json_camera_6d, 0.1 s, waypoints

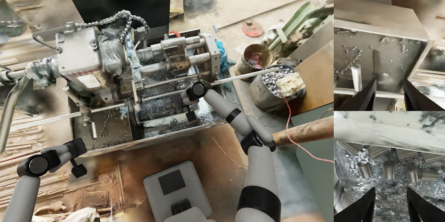R 79 -45 937, -6 10 99, -93 36 -9, 40. L -382 154 760, -11 2 99, -92 39 -11, 34. Camera 986, 0 -28 -96
{"right": {"position": [0.079, -0.045, 0.937], "rotation": [0.367, 0.927, -0.074, -0.929, 0.359, -0.093], "gripper": 0.040}, "left": {"position": [-0.382, 0.154, 0.760], "rotation": [0.386, 0.922, 0.026, -0.915, 0.387, -0.113], "gripper": 0.034}}

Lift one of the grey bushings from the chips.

{"right": {"position": [0.079, -0.044, 0.947], "rotation": [0.362, 0.928, -0.081, -0.930, 0.354, -0.098], "gripper": 0.039}, "left": {"position": [-0.382, 0.154, 0.759], "rotation": [0.388, 0.921, 0.028, -0.914, 0.389, -0.115], "gripper": 0.034}}
